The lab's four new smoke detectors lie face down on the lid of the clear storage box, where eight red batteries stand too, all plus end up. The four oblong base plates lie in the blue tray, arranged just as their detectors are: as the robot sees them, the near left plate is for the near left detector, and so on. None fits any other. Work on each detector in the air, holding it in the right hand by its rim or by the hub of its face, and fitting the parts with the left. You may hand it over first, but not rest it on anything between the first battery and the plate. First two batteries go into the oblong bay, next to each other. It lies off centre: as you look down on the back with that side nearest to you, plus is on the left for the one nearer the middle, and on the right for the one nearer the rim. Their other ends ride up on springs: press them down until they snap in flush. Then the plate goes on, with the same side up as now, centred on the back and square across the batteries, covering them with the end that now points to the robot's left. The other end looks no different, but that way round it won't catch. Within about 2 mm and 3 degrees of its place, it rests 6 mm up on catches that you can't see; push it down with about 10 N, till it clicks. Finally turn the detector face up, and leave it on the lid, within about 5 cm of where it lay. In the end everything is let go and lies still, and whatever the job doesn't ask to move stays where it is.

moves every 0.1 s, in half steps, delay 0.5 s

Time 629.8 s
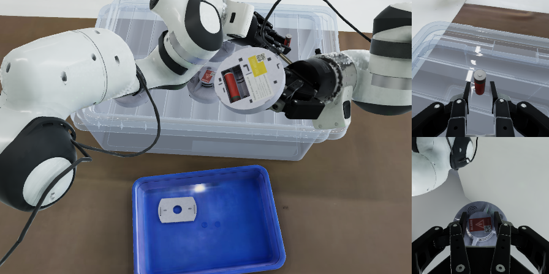C560 R514613332426455450560489421045e599589269 L548679416581558513517499401028e432615313

L498500494500500500487
L498500494
L498500496
L498500496
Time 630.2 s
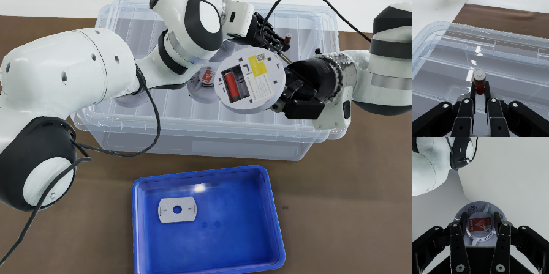C560 R514613332426455450560489421045e599589269 L548679416581558514517499401013e432614313

L498500496
L498492496
L498484496
L498460496496500500490
L498438494492498501490
L487420483480496503490
L476410470472496504490
L461420455468496504490
L448436441466496506490
L441458432468496508490
L433470422468496508490
L426474417470496508490
